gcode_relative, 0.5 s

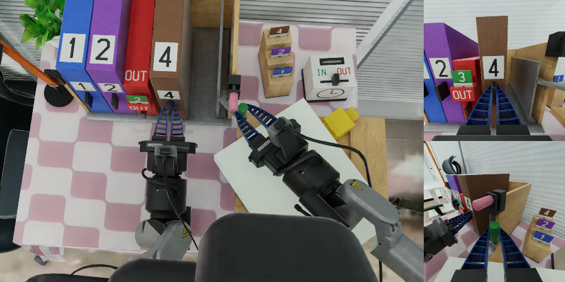R 398 -18 178, 72 67 -21, 68 -73 0, 20. L 412 140 141, 99 1 14, 1 -100 1, 8. Camera 96 33 1106, 25 1 -97, 5 -100 0

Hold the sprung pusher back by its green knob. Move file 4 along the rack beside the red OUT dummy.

T1 G91 G1 X0.0 Y0.0 Z0.0 A0.0 B0.0 C0.0 S7.8
T2 G91 G1 X8.2 Y0.2 Z-1.4 A0.0 B0.0 C0.0 S32.1
